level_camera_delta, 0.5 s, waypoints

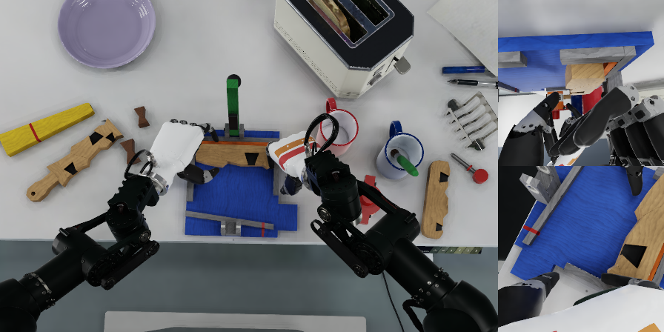R 52 1203 252, -38 89 -24, -41 7 91, 42, tips -51 102 197, -57 162 213, -54 106 159, -75 108 152, -95 111 146. L -64 1214 300, 81 59 4, 0 -7 100, 49, tips 34 102 189, 37 182 197, 42 129 142, 58 138 132, 77 145 123. Camera 1260, 0 97 22, 100 0 0

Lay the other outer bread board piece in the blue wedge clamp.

R555480461516485496512t500498500i500503500 L498484502501500499506
